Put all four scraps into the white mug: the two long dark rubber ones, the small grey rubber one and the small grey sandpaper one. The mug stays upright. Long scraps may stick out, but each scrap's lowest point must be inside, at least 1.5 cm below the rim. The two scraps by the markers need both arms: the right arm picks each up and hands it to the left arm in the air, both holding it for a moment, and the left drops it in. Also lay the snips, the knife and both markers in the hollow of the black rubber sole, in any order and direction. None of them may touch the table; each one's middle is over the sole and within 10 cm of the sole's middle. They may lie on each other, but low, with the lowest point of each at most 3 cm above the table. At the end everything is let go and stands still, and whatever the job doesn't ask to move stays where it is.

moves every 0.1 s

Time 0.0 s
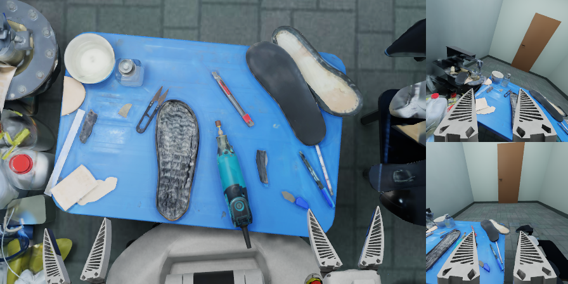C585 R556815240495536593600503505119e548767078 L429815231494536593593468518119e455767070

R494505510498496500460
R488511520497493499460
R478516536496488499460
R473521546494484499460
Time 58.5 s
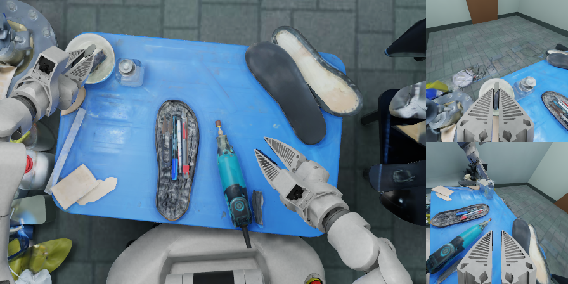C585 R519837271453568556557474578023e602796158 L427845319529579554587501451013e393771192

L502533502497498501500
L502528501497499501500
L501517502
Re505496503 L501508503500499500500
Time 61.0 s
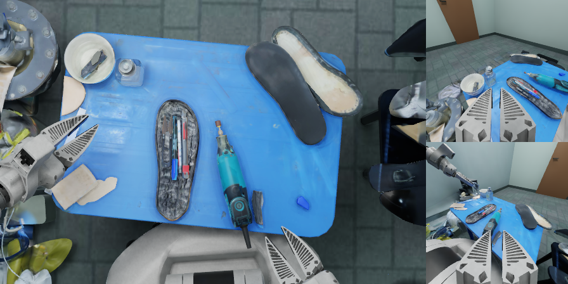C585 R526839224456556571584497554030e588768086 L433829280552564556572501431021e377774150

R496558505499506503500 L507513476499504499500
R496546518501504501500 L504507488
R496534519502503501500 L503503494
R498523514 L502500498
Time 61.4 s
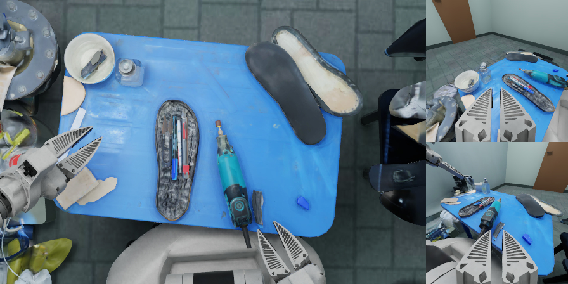C585 R523857228458555573587501549030e584777090 L434831275554565554570501429021e377774146

R499516511
R500507506
R501501503
hold
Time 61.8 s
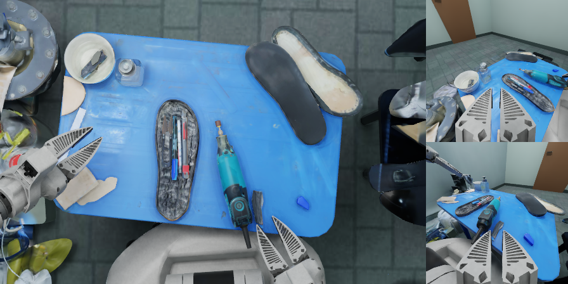C585 R523860230459554573587500549030e583780092 L434831275554564554570501429021e377774146

hold
hold
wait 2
R498503501
R496507502
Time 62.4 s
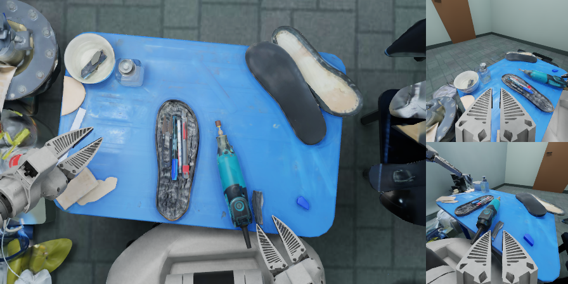C585 R522861230459554573587500549030e583781092 L434831275554564554570500429021e377774146

R496506501
R498505502
R498507501
R499507501
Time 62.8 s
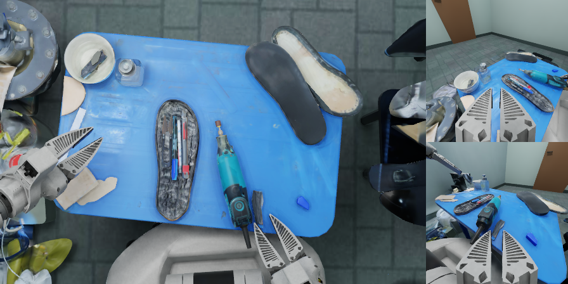C585 R521864231459554573587500549030e582782093 L434831275554564554570500429021e377774146

R499505501
R499502501
R500501501
R502501502
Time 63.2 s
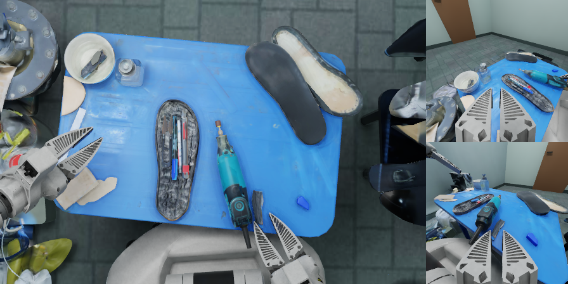C585 R522864231459554574587499549030e582783094 L434831275554564554570500429021e377774146

R503501503
R504501504
R505502504
R507503504
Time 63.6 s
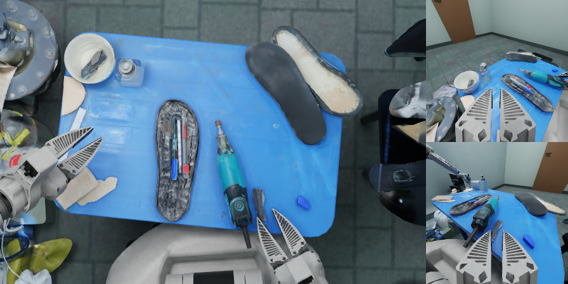C585 R523864234459553574587499549030e582784095 L434831275554564554570500429021e377774146

R507503504
R507503504
R506503504
R505503503
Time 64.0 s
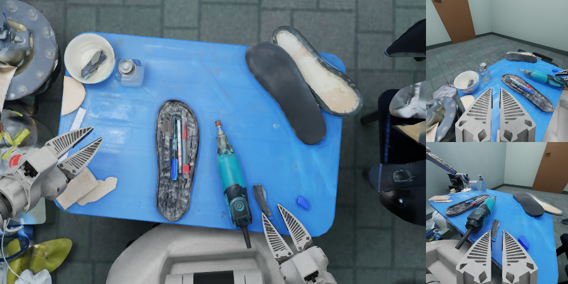C585 R526863236459553574587499549030e583785096 L434831275554564554570500429021e377774146

R505503503
R503503501
R501503500
R498501497
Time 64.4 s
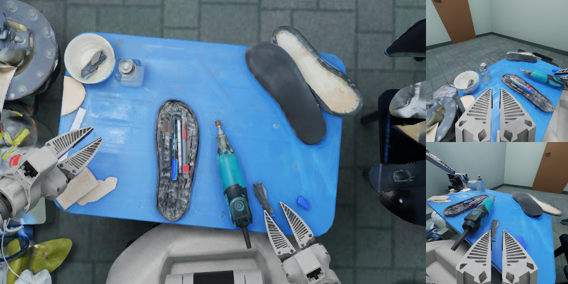C585 R527863237459553574587499549030e584786097 L434831275554564554570500429021e377774146

R497499496
R494497498499498501500
R493498499498497500500
R492497502498496500500
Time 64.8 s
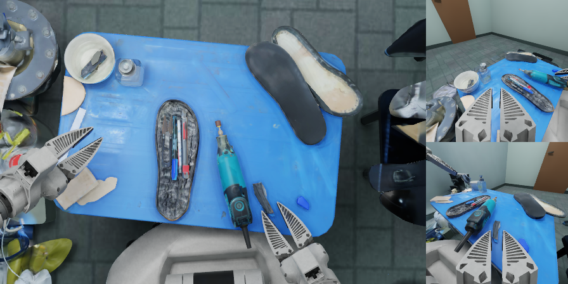C585 R525862238457554572586500551030e584786098 L434831275554564554570500429021e377774146

R492495503498495500500
R495497502499496499500
R494499502499496499500
R493499503498495499500
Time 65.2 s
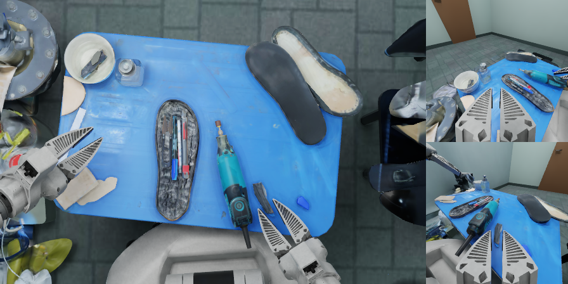C585 R523861239454555569583500556030e587788101 L434831275554564554570500429021e377774146

R493498504498495500500
R496499502499497500500
hold
R499502498
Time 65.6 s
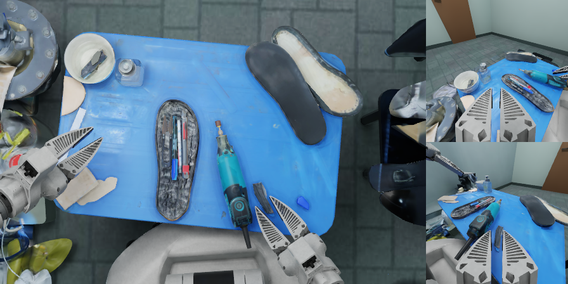C585 R522860240452556568581500558030e588789104 L434831275554564554570500429021e377774146

R499502498
R499502498
R499501498
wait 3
R501503500498504499500
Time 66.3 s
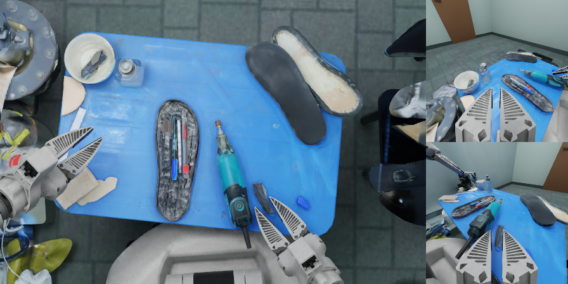C585 R522861240452557567582500558030e588789104 L434831275554564554570500429021e377774146

R502506501497507498500
R502505502498507499500
R504504503499506499500
R504505503499506498500
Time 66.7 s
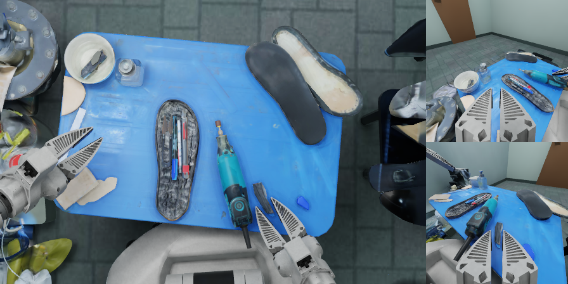C585 R522863240459560569586501551030e584791103 L434831275554564554570500429021e377774146

R502503503499505499500
R501502502
R501503502
R501503502500500499480
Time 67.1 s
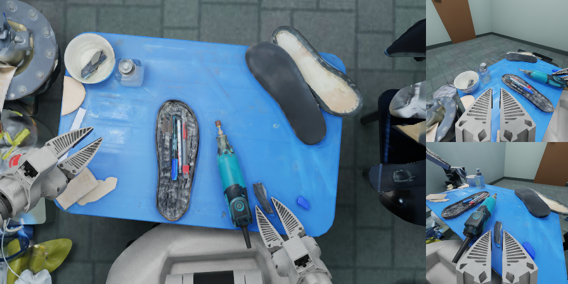C585 R522864240461561569588501548025e582791102 L434831275554564554570500429021e377774146

R501501502501500499480
R502501501501500499491
R502501500500500500492
R502501500500501500492
